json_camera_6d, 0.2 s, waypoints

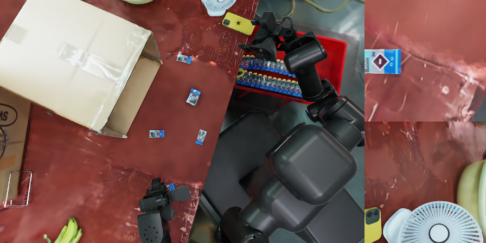R 255 -373 1094, -70 -35 62, 50 -86 7, 105. L -80 299 1107, 11 6 99, 23 97 -9, 47. Camera 1181, 0 -10 -100
{"right": {"position": [0.255, -0.373, 1.094], "rotation": [-0.515, -0.359, -0.778, 0.498, -0.864, 0.069], "gripper": 0.105}, "left": {"position": [-0.080, 0.299, 1.107], "rotation": [0.967, -0.239, -0.092, 0.231, 0.969, -0.087], "gripper": 0.047}}

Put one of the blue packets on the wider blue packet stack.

{"right": {"position": [0.255, -0.373, 1.094], "rotation": [-0.515, -0.359, -0.778, 0.498, -0.864, 0.069], "gripper": 0.105}, "left": {"position": [-0.069, 0.299, 1.132], "rotation": [0.964, -0.248, -0.098, 0.239, 0.966, -0.097], "gripper": 0.046}}
